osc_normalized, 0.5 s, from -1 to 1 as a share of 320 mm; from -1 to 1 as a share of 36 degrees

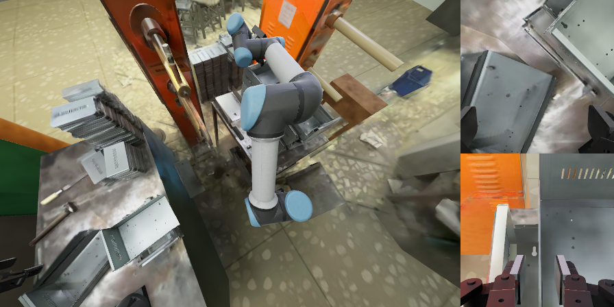R 739 -770 265, -5 -65 -75, -100 7 1, 24. L 328 410 326, 0 -2 -100, -66 -75 1, 85. Camera 151 -182 792, 31 -20 -93, -53 -85 0

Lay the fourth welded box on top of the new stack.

[0.000, 0.038, 0.080, 0.002, 0.003, -0.002, -1.00, 0.000, 0.000, 0.000, 0.000, 0.000, 0.000, -1.00]
